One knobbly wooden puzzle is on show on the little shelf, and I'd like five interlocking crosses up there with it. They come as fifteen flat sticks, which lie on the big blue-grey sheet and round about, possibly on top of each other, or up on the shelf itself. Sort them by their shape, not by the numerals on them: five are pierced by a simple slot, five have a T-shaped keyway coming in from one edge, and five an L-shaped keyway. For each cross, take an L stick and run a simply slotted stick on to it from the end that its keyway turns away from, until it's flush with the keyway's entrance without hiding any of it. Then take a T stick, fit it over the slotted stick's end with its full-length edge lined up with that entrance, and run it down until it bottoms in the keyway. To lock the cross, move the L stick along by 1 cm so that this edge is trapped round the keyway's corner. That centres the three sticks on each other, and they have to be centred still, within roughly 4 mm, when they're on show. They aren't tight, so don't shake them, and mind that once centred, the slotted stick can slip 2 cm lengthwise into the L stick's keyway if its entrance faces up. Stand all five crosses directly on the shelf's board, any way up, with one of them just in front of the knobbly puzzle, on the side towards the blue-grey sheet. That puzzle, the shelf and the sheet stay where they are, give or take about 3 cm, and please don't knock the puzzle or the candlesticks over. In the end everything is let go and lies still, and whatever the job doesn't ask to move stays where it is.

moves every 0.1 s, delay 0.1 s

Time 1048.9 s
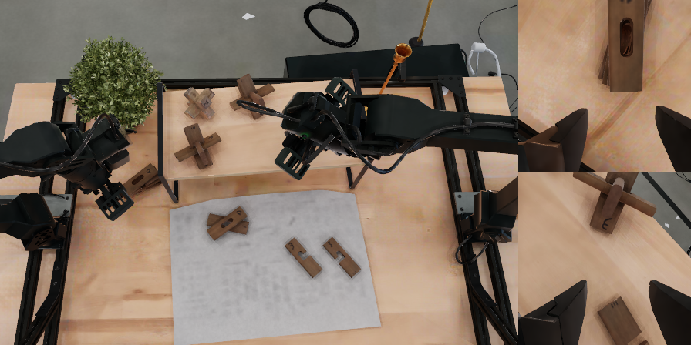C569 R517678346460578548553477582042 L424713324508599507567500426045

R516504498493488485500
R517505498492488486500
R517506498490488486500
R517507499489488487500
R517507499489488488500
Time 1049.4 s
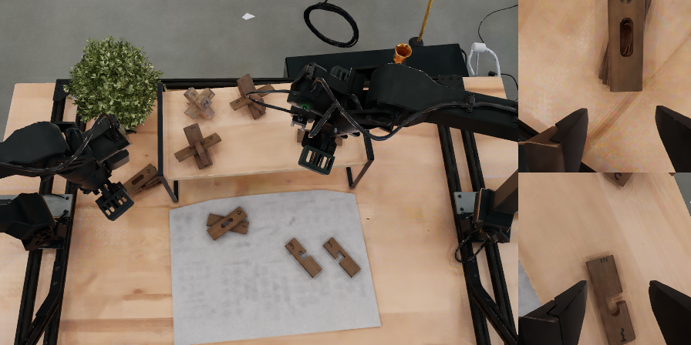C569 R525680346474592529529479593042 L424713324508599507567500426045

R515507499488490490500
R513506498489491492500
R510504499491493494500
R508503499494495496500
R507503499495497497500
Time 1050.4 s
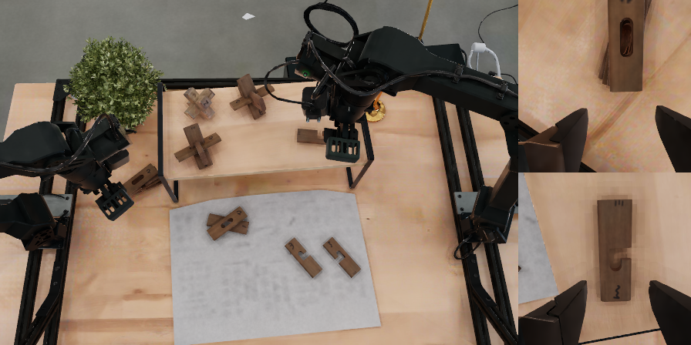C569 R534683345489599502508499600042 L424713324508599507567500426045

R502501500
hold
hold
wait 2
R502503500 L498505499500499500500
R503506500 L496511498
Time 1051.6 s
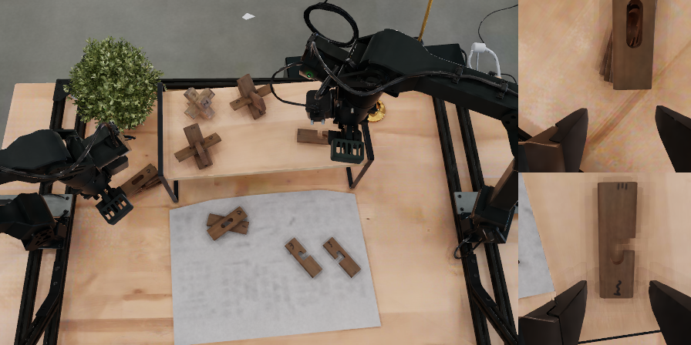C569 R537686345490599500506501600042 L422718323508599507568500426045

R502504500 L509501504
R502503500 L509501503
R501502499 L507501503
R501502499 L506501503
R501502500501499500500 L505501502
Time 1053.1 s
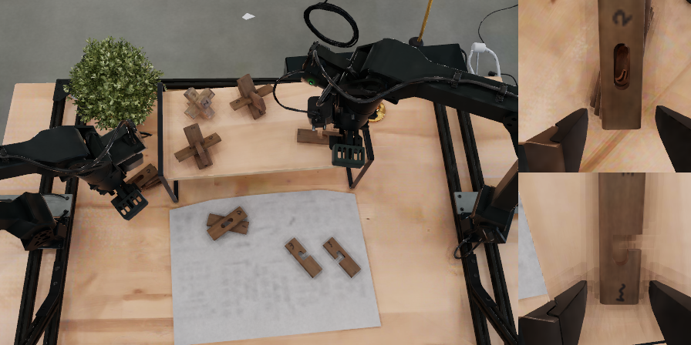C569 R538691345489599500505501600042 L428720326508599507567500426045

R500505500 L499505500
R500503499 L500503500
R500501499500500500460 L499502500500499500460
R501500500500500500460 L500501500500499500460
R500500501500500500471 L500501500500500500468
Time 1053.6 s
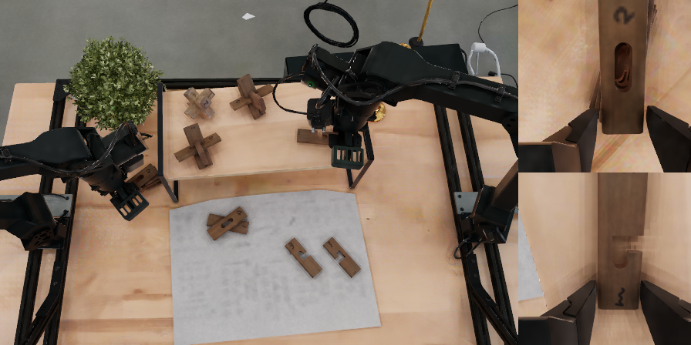C569 R538692345489599500505501600029 L428722326508599507568500426030

R501500500500500500473 L500500500499500500473
R500500500500500500473 L499500500500500500473
R500501499500500500473 L500500500500500500473
L499501499
hold
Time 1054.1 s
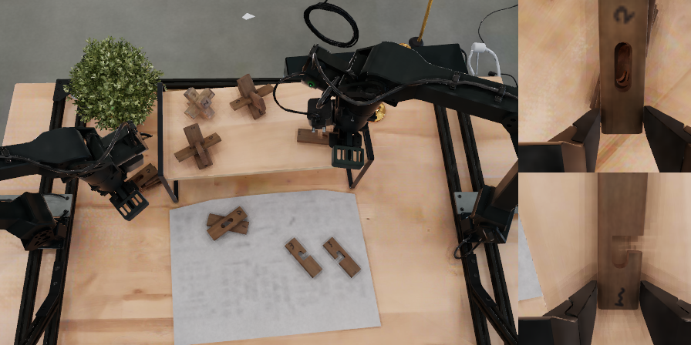C569 R538692345489599500505500600028 L428722326508599508568500427028

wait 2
R500492500 L498494500
R500484501 L497488499
R500487500 L493490497
R500494497500499500490 L489495496
R499498497 L487498495
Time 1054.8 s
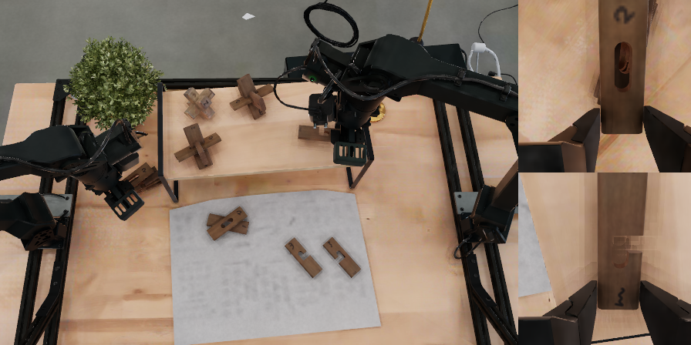C569 R538688345489599500505500600028 L426719325508599507568500427028

R499497497500499500490 L487498494
R499497498 L487498494
R499497498500499500490 L489498496
R499498496500498500490 L495498492500505500490
R499497494500497500490 L501497488501510500490
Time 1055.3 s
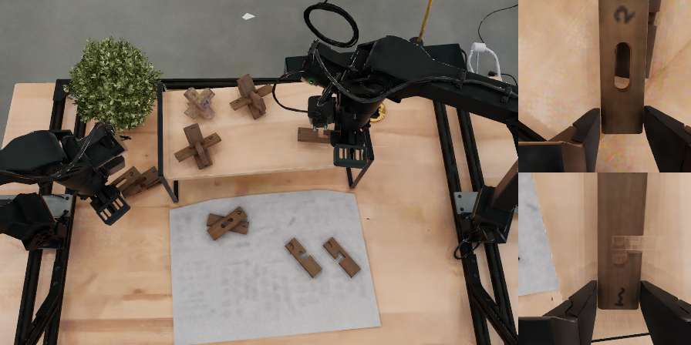C569 R537687344489599500503500600028 L420718322508599507568500426028

R499497493500497500490 L503497486501512500490
R499497495 L502498491501508500490
R498497494500497501490 L504498492502509499490
R498497492500496501490 L507497490504512498490
R498497492500496501490 L507497490504512498490
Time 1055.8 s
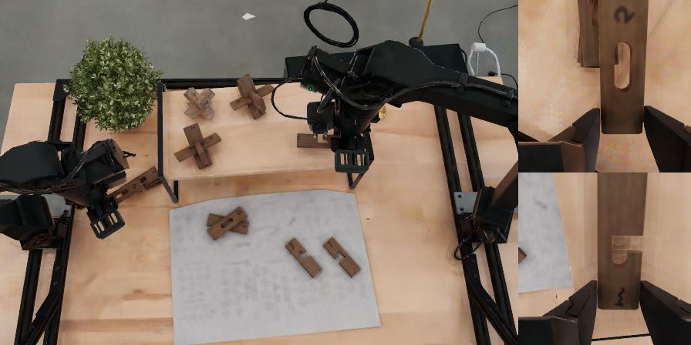C569 R537686340489599499499500600028 L422717317510599508553501415028

R498498491500496500490 L508497491504511496490
R498499491500496500490 L509496491504511493490
R498499492501496501490 L509496491503510493490
R498499493501496501490 L510496492503509493490
R498499492500496500490 L511496492503509493490
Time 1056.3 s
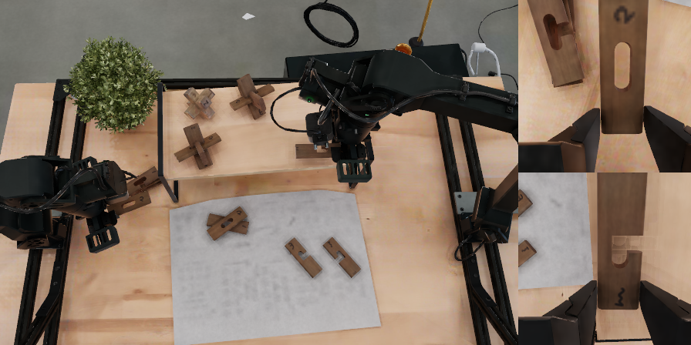C569 R536686336489599499492500600028 L426715312520597512536504407028

R498499491500496500490 L512496492504509492490
R499499495 L508497495502505494490
R499500496 L508497495501503494490
R499499496500498501490 L510496494500502493490
R499499495 L513495492500502492490
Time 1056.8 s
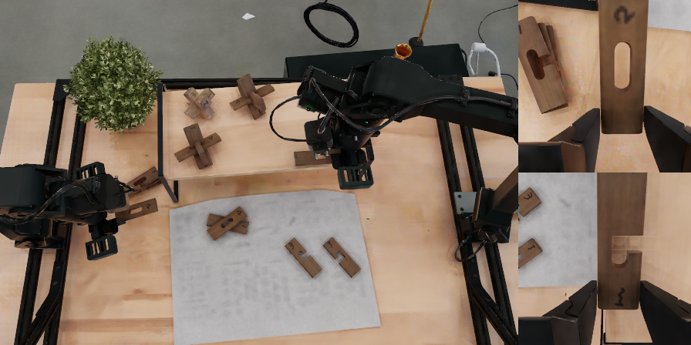C569 R536686333489599498487500599028 L431713309532594513526505404028

R499500494500497500490 L513495493500501492490
R499500495 L510496494500501494490
R498500495500497500490 L510496495499499493490
R498500494500497501490 L512496494498497492490
R499500494500497501490 L513496494497497492490
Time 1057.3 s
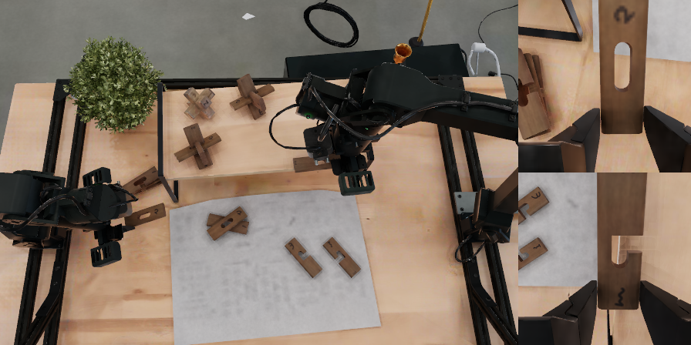C569 R535686330489599498483500598028 L437712306544589513526501403028

R499500494 L514495494497497492490
R499499496501498500490 L510496495498497494490
R499500496 L510497495497497494490
R498500495500497501490 L512496495496496494490
R499500494500497501490 L514495494496496493490
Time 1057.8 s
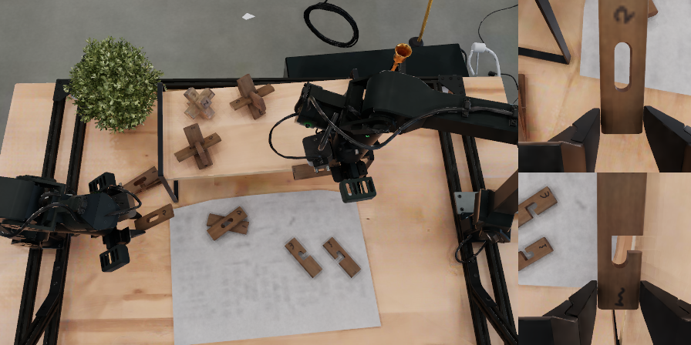C569 R535686328488599498479499598028 L443710304554584512531494405028

R498500494500497500490 L514495493496496492490
R499500495 L509497496497497495490
R499499496500498501490 L509498497497497495490
R499500495500498501490 L512496496496496494490
R499501494500497500490 L514495494495496493490
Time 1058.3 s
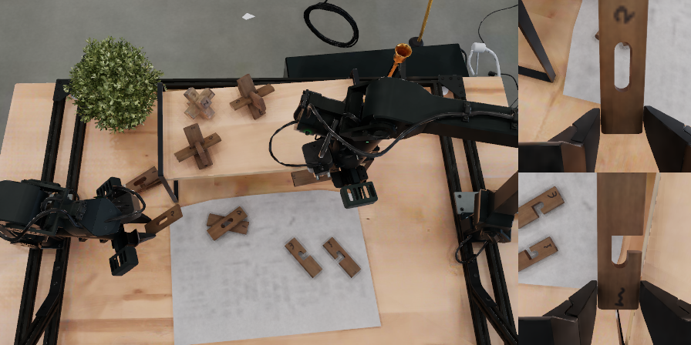C569 R534686325488599498475499597028 L449708302562578511535485408028

R498500493500497500490 L514495494495496493490
R499500495 L509498496497497496490
R499500495500498500490 L509497497497497496490
R499501495500498500490 L511496496495496495490
R498501494501497501490 L514495495494495493490
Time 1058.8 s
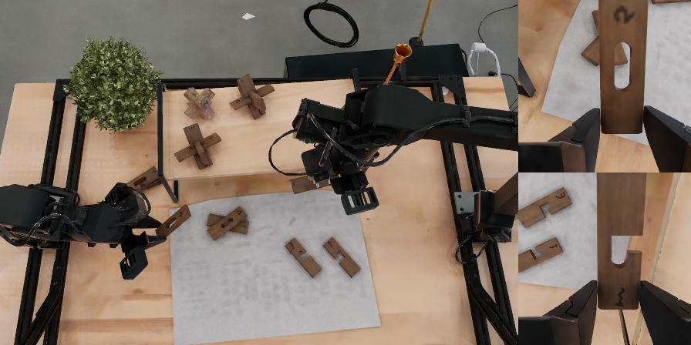C569 R534686322488599497471499596028 L455706300568572510539476411028

R499501494501497501490 L515495495494495493490
R499500496 L509497497497497496490
R499500496500498500490 L509497496496497496490
R499500495500497500490 L511496496495496495490
R499499493500497501490 L514495495494496493490
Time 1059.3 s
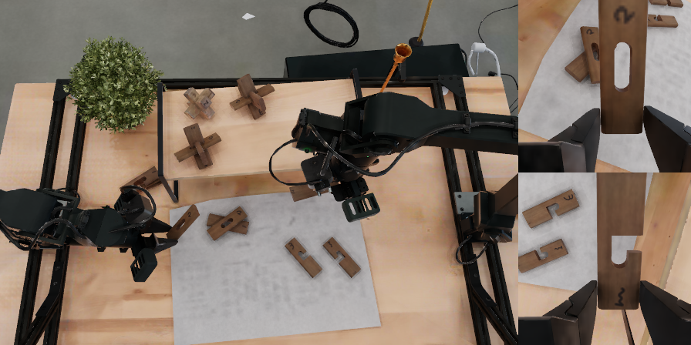C569 R533687320487599497467498594028 L461705298574566510542465416028

R499500494500497501490 L514496495494496493490
R499500496 L509498497496497496490
R499500496500498500490 L509497497496497496490
R499500495 L512496496495496495490
R498500493500497501490 L514495495493496494490
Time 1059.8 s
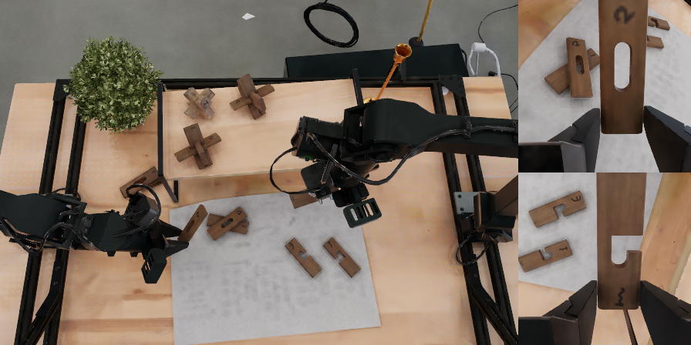C569 R533687317487599497463498593028 L466703296580560509543455422028

R498500493500497501490 L514495495493496494490
R499501496 L509497497496498496490
R500500496500498500490 L510496496496498496490
R500500495500497500490 L512497496494497495490
R499500494500497500490 L514496495493496494490
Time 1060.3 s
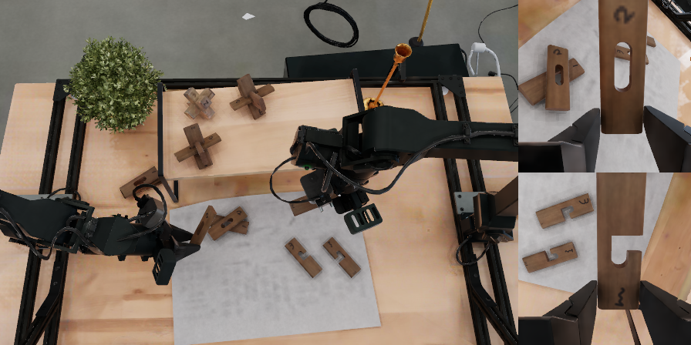C569 R533688314487599496459498591028 L472702294584554509543444429028

R499501493500497500490 L514495495493496494490
R499500496 L508497497496497496490
R499500496500498501490 L509496497495497496490
R499500494500497501490 L512496496494497495490
R499500493500497501490 L514495495493497494490
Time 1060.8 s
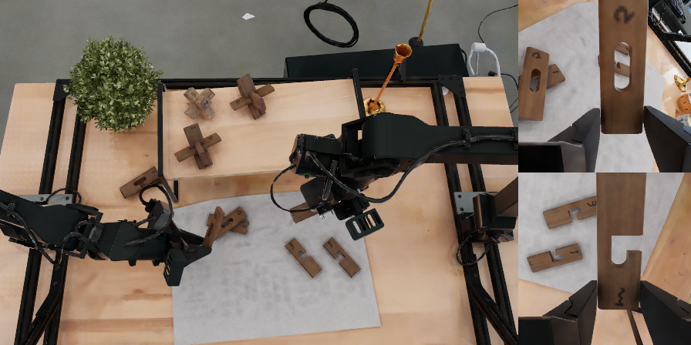C569 R533688312487599496455498589028 L478700293588547509542434437028

R499500493500497500490 L514494495493497494490
R499500494501497500490 L514495495492496494490
R499500493501497501490 L514495495492496494490
R499500493500497501490 L514495495492497493490
R499500494500497500490 L513496495493497494490
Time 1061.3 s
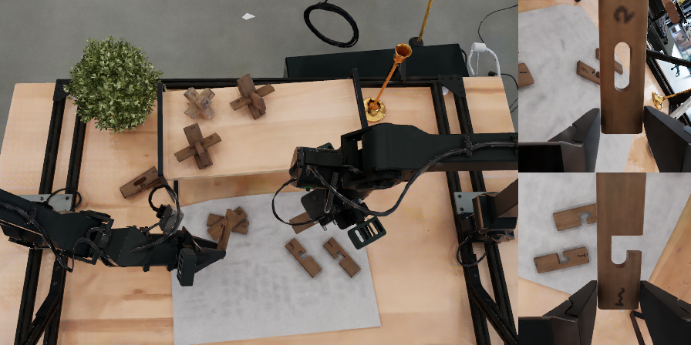C569 R532688308487599495450497587028 L485698290592538510538423449028

R499500494500497500490 L513495495492497494490
R499500494500497501490 L514494495492497494490
R499500493500497501490 L515495495492497494490
R499500494 L513496495492497495490
R500499494500498500490 L512496495492498494490
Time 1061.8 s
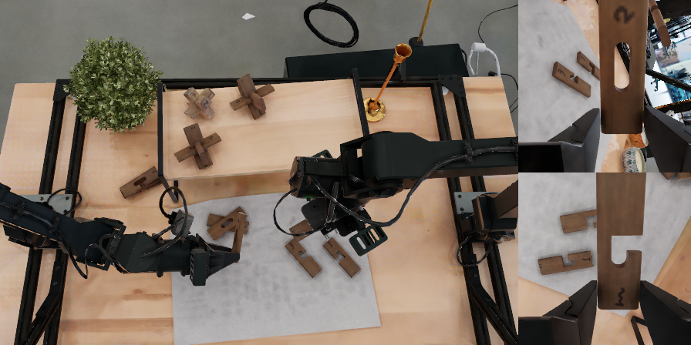C569 R532689305486599495446497584028 L492697288595530510532414461028

R500499494500497500490 L513495495492497494490
R499499494500497501490 L514495495491497493490
R499499495 L512496496492498495490
R500500495500498500490 L512497496492498495490
R500499495 L513496495491498494490
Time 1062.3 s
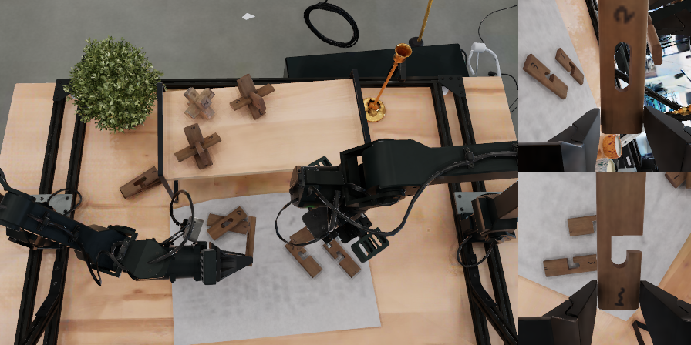C569 R532689302486599495443496582028 L498695286597522511524406474028

R500498495 L513496495491498493490
R500499497500499501490 L511495495492498494490
R500500497 L510497496494499496490
R500499497 L509497495494499497490
R500499498 L509497496495499497490
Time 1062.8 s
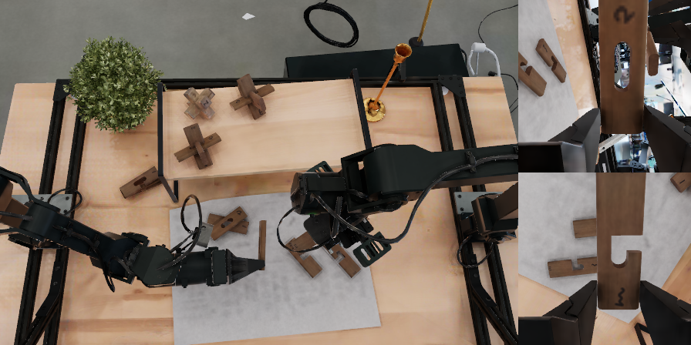C569 R532688300486599494441496581028 L504694284598514512516402487028

R500499498500499500490 L509497496495499497490
L508498497495499497490
R500498499 L507497497496500497490
R500499499 L506498497496500498490
R500499498 L505498497497500498490
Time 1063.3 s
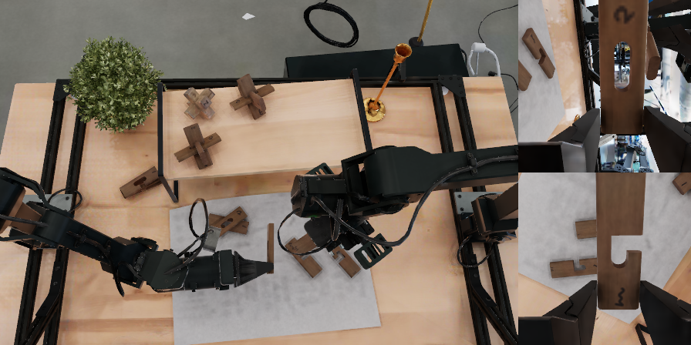C569 R532688299486599494440496580028 L507693282599510513511401494028

L505499498
R500500499500499500490 L504498498
R500499499 L504498498499500499490
L505499497
L505499498499500500490
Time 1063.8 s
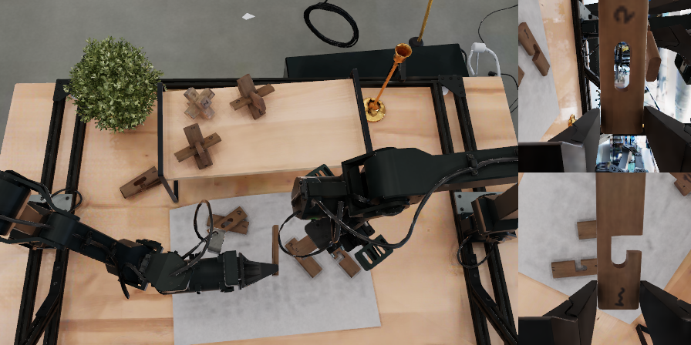C569 R533688299486599494440496580028 L510693282599509512510401497028

R500499499 L505498497
L504498497498500499490
R500499498 L505498498
L505499498
R500499498500499500490 L505498498
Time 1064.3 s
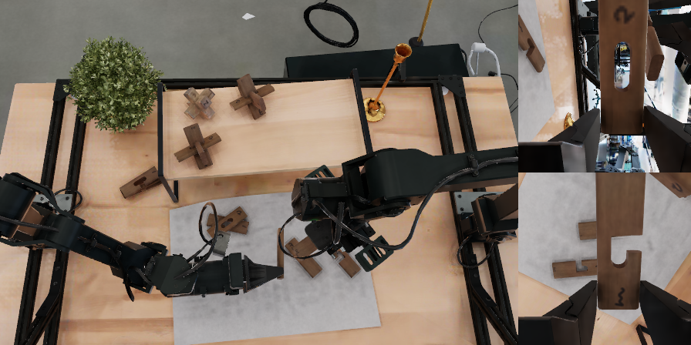C569 R533688298486599494439496580028 L512692280599508512509400499028

L503499499
hold
hold
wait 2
R500502500
R500505500
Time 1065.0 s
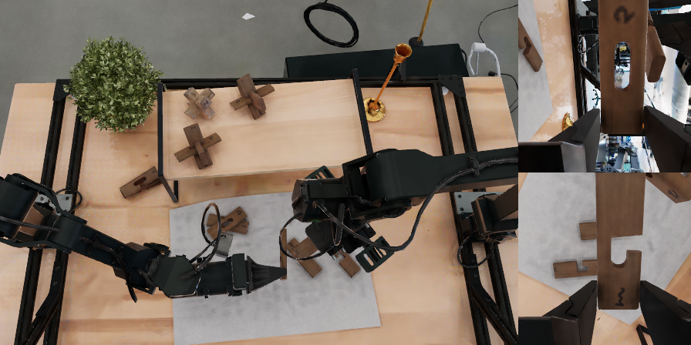C569 R533687298486599494439496579028 L513692280599508512509400499028

R499506500
R499505500
R499505500500501501490
R500506500
R500505500
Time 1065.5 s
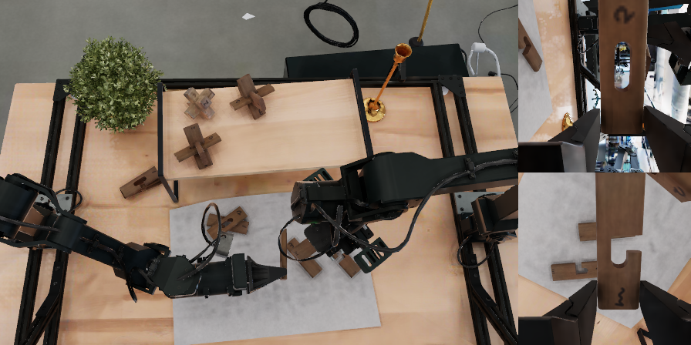C569 R532690298485599494439496579028 L513692280599508512508400499028

R499505500
R499505500
R499506501
R500506501500501500490
R500506500
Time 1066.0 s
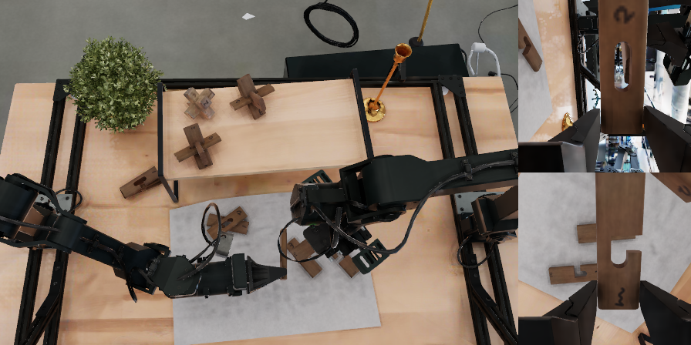C569 R532692298485599494439496579028 L513692280599508512508400499028

R499505500
R500505500
R499503500
R498501500
R497500501
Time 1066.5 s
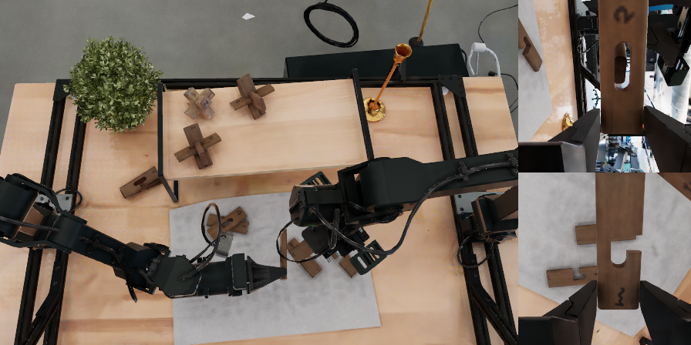C569 R531694298485599494440496580028 L513692280599508512508400499028

R497500501
R497500502
R497499502
R499500499500505500490
R501501497499509500490
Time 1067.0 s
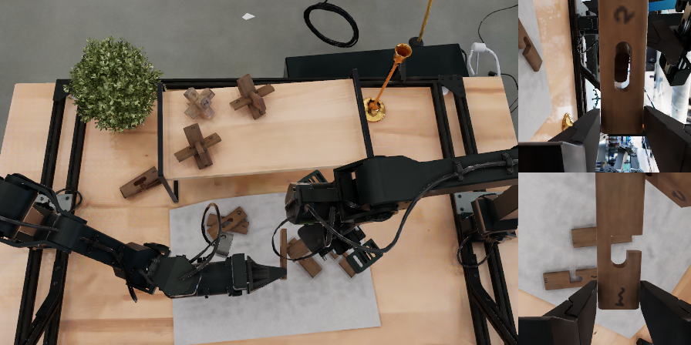C569 R530694298484599494441496580028 L513692280599508512508400499028

R501501495499510500490
R502500495499510500490
R501500495499510500490
R501501495499510500490
R501500495499510500490
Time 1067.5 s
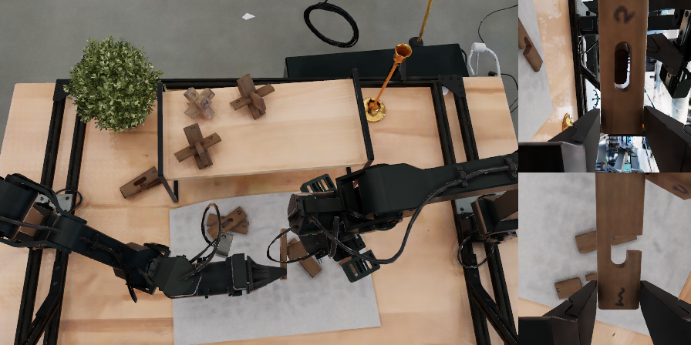C569 R531694296484599495455497589028 L513692280599508512509400499028

R501500495499510500490
R500500497499507500490
R500500497499506501490
R500500497500507501490
R499500496500509500490
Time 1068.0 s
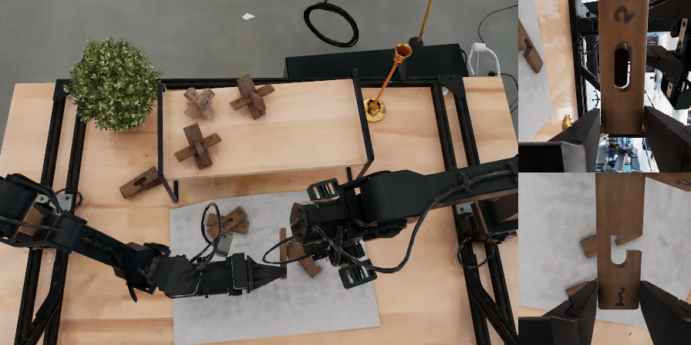C569 R532694294483599496467498594028 L513692280599508513509400499028

R499500496499509500490
R499499496499508501490
R498500497499507501490
R498500496499508500490
R498499496500508500490
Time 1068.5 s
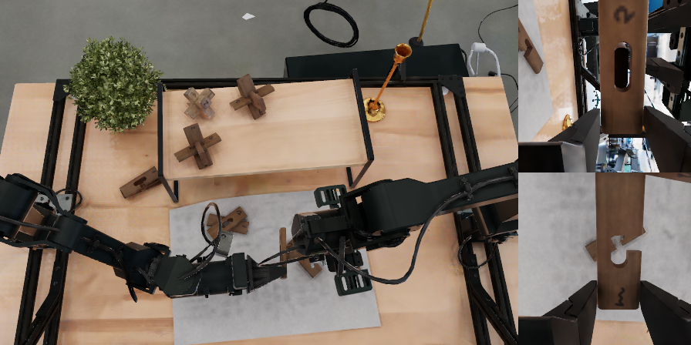C569 R532694291483599498480499598028 L513692280599508513509400499028

R498500496500508500490
R497500496499508501490
R498499497499506501490
R497499498500504501490
R495499498500504501490
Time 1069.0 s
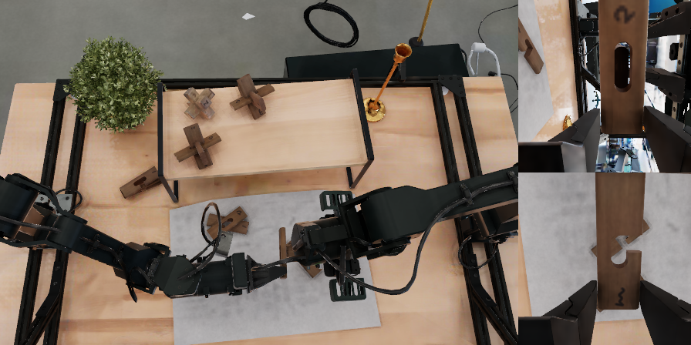C569 R532694289484599499492500600028 L513692280599509513509400499028

R500500500500500500490
R500500500500500500490
R498500500
hold
hold
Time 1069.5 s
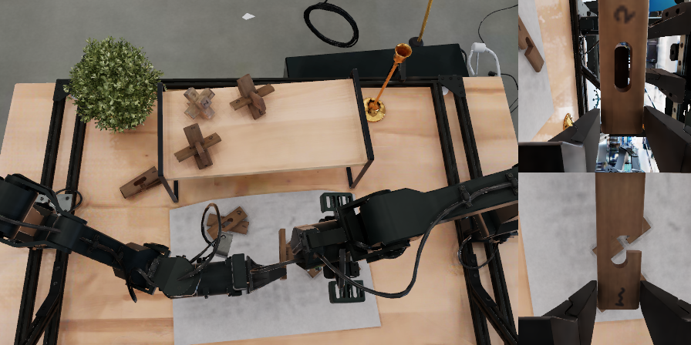C569 R532695289484599499493500600028 L513692280599509512509400499028

R506501500
R514502500
R510498505501492501490
R503494509502484500490
R498491512502480500490
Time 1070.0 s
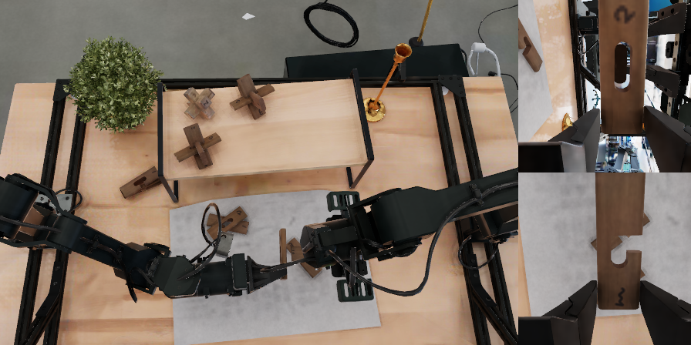C569 R534694290482598499487498599028 L513692280599508512509400499028

R499491511502480500490
R499491511502480500490
R499491512502480500490
R499491512502480500490
R498492511502480500490
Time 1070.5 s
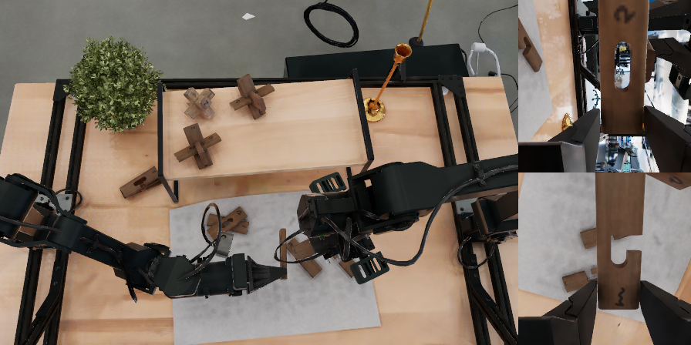C569 R533689296483598496453496588028 L513692280599508512509400499028

R499496507501488500490
R500499502500496500490
hold
hold
hold
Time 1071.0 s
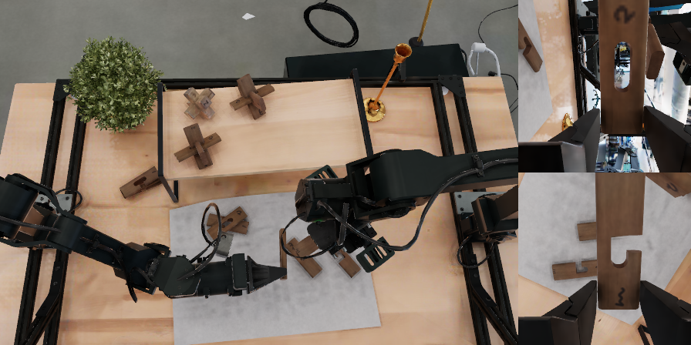C569 R533688298484599494441495581028 L513692280599508512509400499028

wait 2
R499502500
R499504500
R499504500
R498505500501499500490
R498505500
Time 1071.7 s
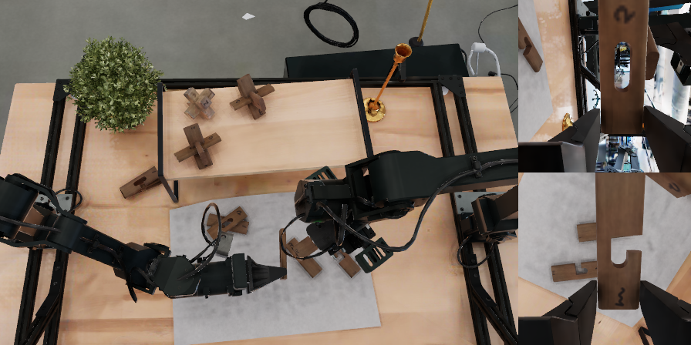C569 R533689298484598494441495581028 L513692280599508512509400499028

R499506500
R498506500
R498506501
R498505501
R499505501500499500490
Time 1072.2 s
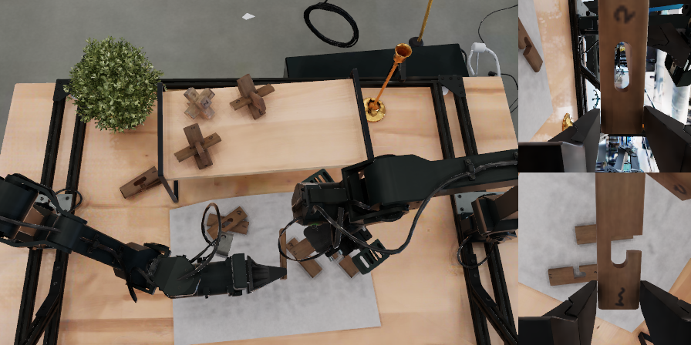C569 R532692298484598494441495581028 L513692280599508512509400499028

R499505500
R499506500
R498505500
R498502501
R498501501
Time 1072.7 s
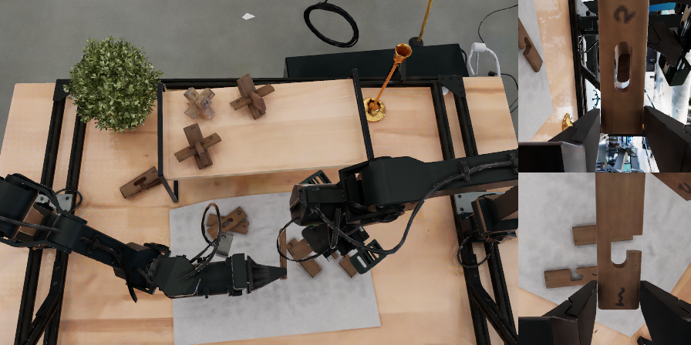C569 R531694298483598494440495580028 L513692280599508512509400499028

R497500501
R497500501
R496500501
R497500501
R498500499500503500490
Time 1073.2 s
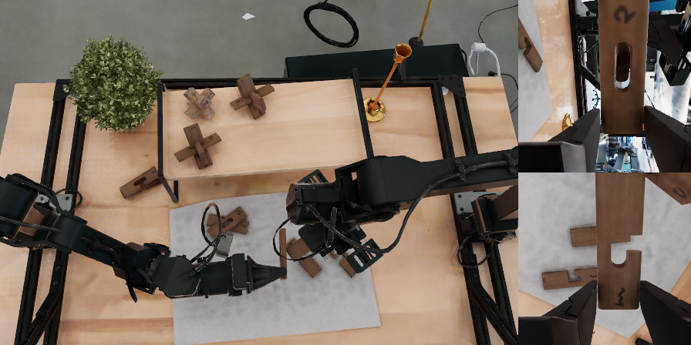C569 R530694299484599495440495580028 L513692280599508512509400499028

R500500496500507500490
R501500495499510500490
R501500495499511500490
R501500496499510500490
R501500495499509500490
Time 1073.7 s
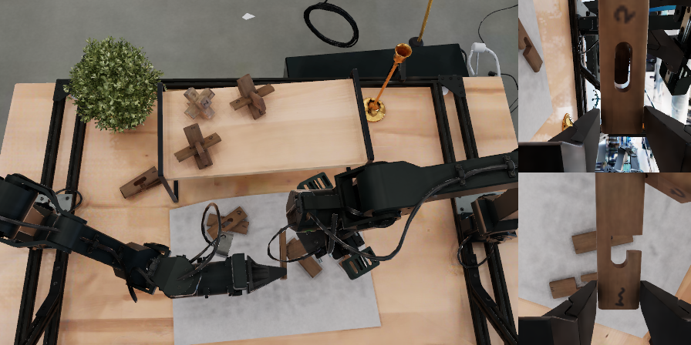C569 R530694297483598496451496587028 L513692280599508512509400499028

R501500495499509500490
R501500496499509500490
R501500497499507500490
R500500497500507500490
R499500496500508500490
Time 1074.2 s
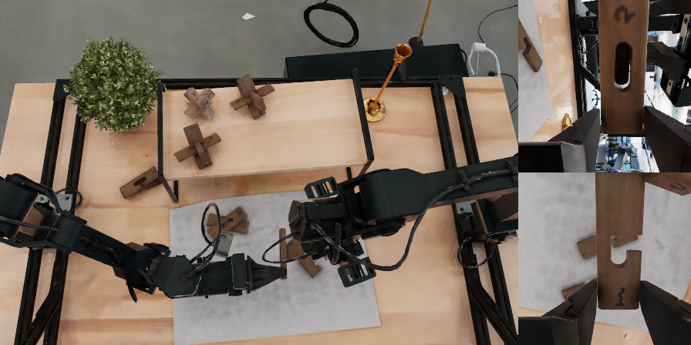C569 R531694295483598497464497593028 L513692280599508512508400499028

R500500495499508500490
R500500495499508500490
R500500496499507500490
R499499496499508500490
R499499495499508500490
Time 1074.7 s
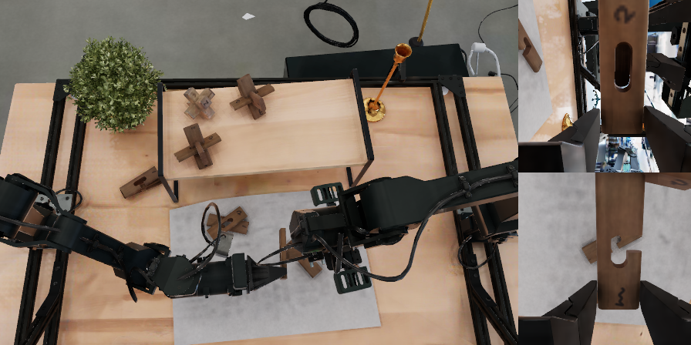C569 R531694292482598498477498597028 L513692280599508512508400499028

R499500495500508500490
R499500496500508500490
R498500496499507501490
R499500497499505500490
R499500497500504500490
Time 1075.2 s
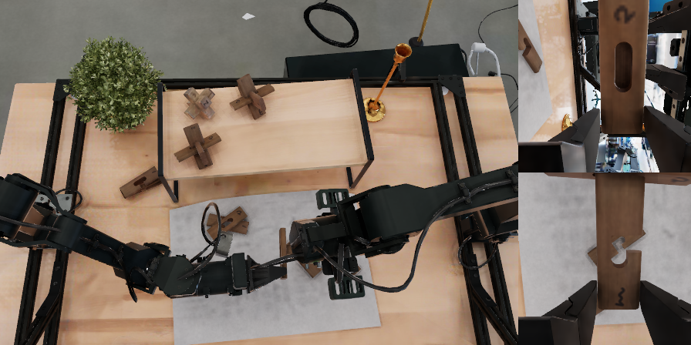C569 R530694290482598499489499599028 L513692280599508512508400499028

R497499497500504500490
R496499497500504500490
R496499497500504500490
R495499498
R495500499
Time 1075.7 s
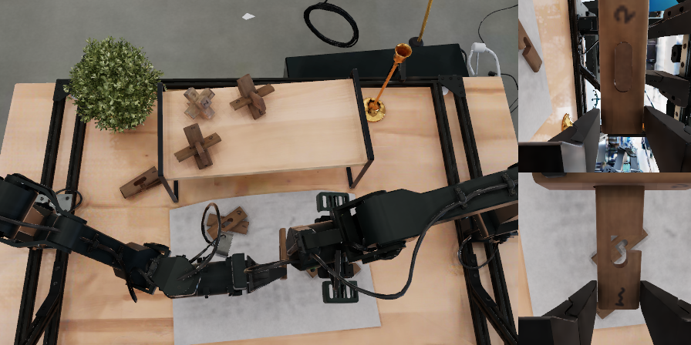C569 R529694289482598501496499600028 L513692280599508512508400499028

R494500499
R495499499
R497499499
R497500500
R495500500
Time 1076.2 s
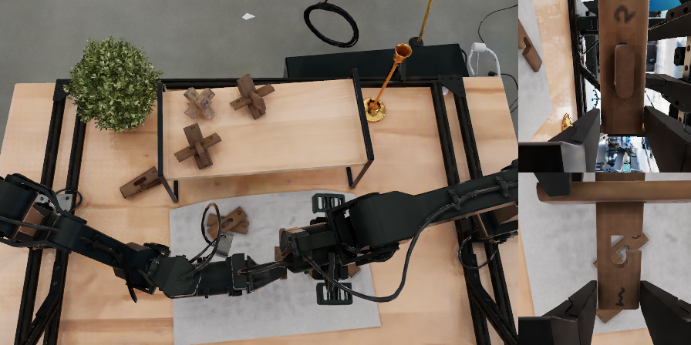C569 R527694288482598501496499600028 L513692280599508512508400499028

R494499500
R495499500
R495499500
R495499500
R495499500
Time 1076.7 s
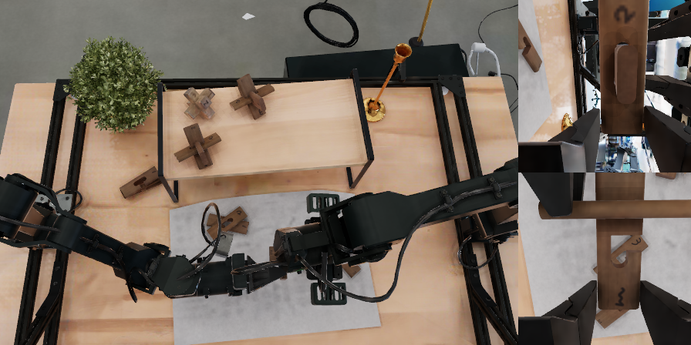C569 R525694288482598501496498600028 L513692280599508512508400499028

R496499500
R495499500
R495499500
R497499500
hold
